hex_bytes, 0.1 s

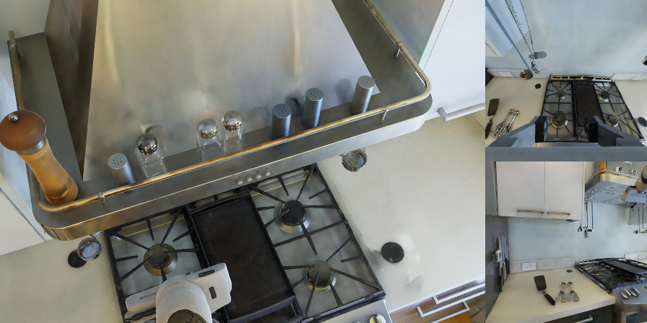R -140 986 331, -18 81 56, 94 -3 34, 42. Camera 1566, -1 85 53, 100 1 0

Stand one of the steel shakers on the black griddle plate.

8E47E47278018A2806763
